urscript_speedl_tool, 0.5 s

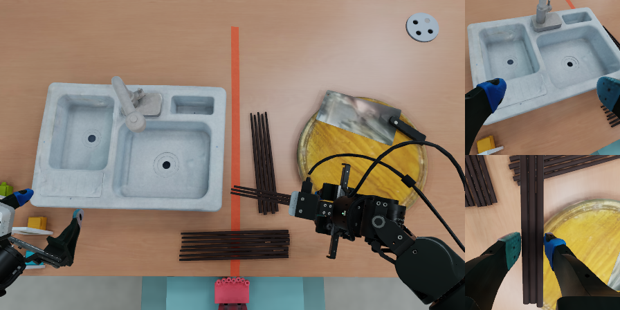R 166 743 81, -29 93 22, 18 -18 97, 21. L -300 637 70, 35 50 79, 93 -11 -35, 92. Camera 869, 0 97 24, 100 0 0

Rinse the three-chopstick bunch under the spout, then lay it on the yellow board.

speedl(in_tool([0.231, 0.107, 0.067, 0.12, -0.40, -0.16]), a=5) # right
rq_move(211) # right
speedl(in_tool([0.000, 0.000, 0.000, 0.00, 0.00, 0.00]), a=5) # left
rq_move(0) # left
